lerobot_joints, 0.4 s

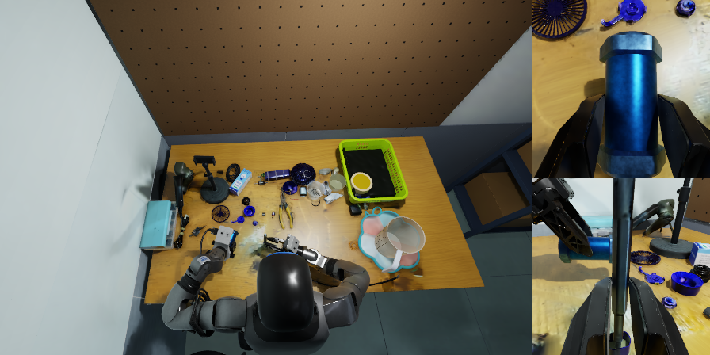R joints -39 -37 80 19 47 -49 13, 236 30 82, 36 93 4, 93 -36 0, 12. L joints -8 65 -1 -35 -89 60 37, 245 174 64, 58 -18 -80, -31 -95 -1, 36. Camera -10 50 1037, 47 -2 -88, -4 -100 1
{"right_j1.pos": -39.2, "right_j2.pos": -37.0, "right_j3.pos": 79.8, "right_j4.pos": 18.8, "right_j5.pos": 47.0, "right_j6.pos": -49.2, "right_j7.pos": 12.6, "right_grip.pos": 14, "left_j1.pos": -8.0, "left_j2.pos": 64.7, "left_j3.pos": -0.7, "left_j4.pos": -35.2, "left_j5.pos": -88.9, "left_j6.pos": 59.9, "left_j7.pos": 37.1, "left_grip.pos": 44}

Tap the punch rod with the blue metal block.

{"right_j1.pos": -39.2, "right_j2.pos": -37.0, "right_j3.pos": 79.8, "right_j4.pos": 18.8, "right_j5.pos": 47.0, "right_j6.pos": -49.2, "right_j7.pos": 12.6, "right_grip.pos": 0, "left_j1.pos": -8.3, "left_j2.pos": 64.8, "left_j3.pos": -0.1, "left_j4.pos": -35.5, "left_j5.pos": -89.8, "left_j6.pos": 59.7, "left_j7.pos": 37.6, "left_grip.pos": 0}
